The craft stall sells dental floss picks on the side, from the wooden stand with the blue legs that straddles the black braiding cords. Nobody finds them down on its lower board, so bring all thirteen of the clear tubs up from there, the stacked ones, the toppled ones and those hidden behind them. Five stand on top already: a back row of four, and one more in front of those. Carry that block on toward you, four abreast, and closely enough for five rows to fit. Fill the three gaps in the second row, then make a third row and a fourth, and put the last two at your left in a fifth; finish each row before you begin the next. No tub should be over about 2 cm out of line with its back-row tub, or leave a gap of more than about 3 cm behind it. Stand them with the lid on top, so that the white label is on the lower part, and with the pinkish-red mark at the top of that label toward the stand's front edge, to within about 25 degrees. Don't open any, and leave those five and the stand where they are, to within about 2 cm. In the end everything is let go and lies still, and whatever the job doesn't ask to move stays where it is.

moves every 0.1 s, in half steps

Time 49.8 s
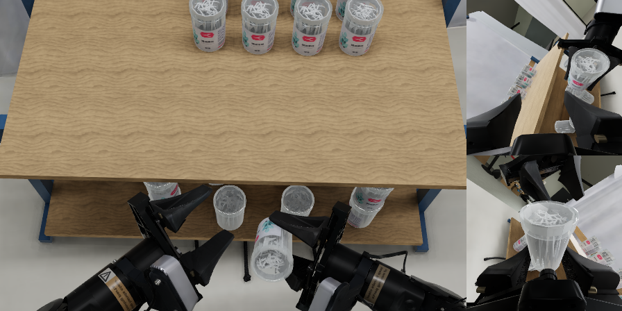C563 R511686313413511547522421557047 L495670312574509566533581452065

R479462481529472484490 L501516426525540510500
R483470487521480489490 L500512446516528507500
R481474489517484491490 L499512452514526507500
R481474491515484491490 L497512458512522507500
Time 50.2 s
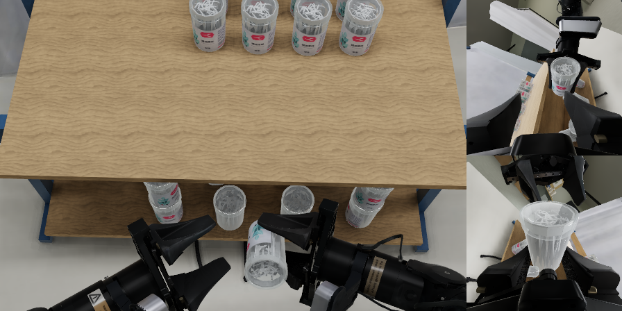C563 R507683311408513537507413549047 L495671303585505553522588457065

R478476493515486491490 L497514458509522509500
R484482493510490495490 L498512470506516506500
R486488495508492495490 L496512476504514504500
R484488495506492494490 L495512478504512504500
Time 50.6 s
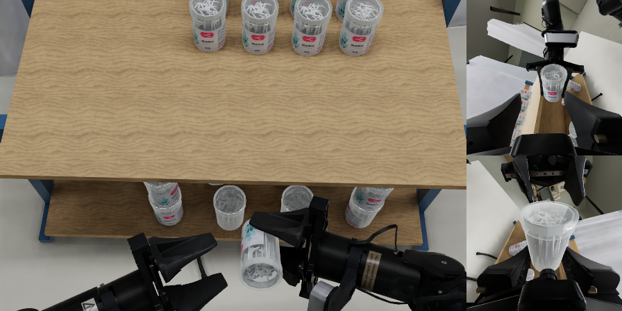C563 R506681311407515533501410543047 L495671299589505545515590460065

R484488495506492494490 L495512478502510504500
R484490495504492496490 L495512478502510504500
R488494497502494498490 L495510486500506504500
R488494497502494498490 L495510486500506504500
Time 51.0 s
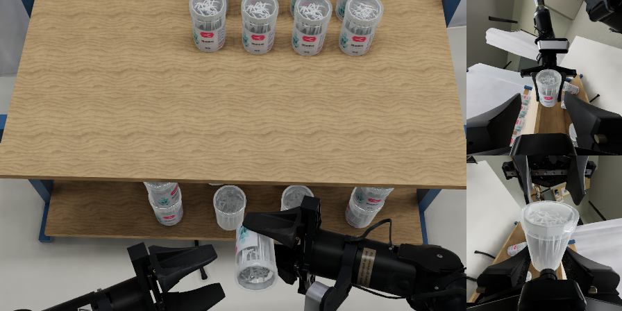C563 R504680310406518530495408539047 L495672296592505540511592463065

R486492497504494498490 L495510486500508504500
R486492497502494498490 L495510486500508504500
R490492497 L497510490
R494494498 L498510496
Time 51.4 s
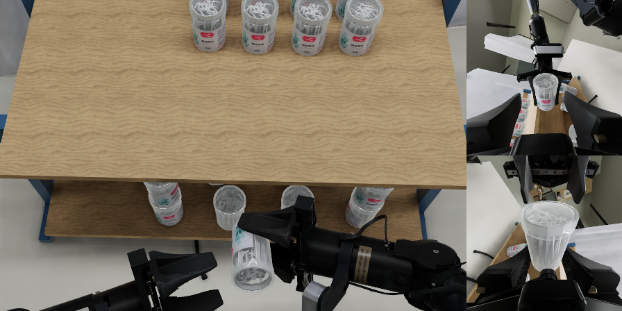C563 R503679310406519527492407537047 L495672293593506536508593464065

R496496500 L496508500
R496496500 L496508500
R496494500 L496508500
R496494500 L496508500
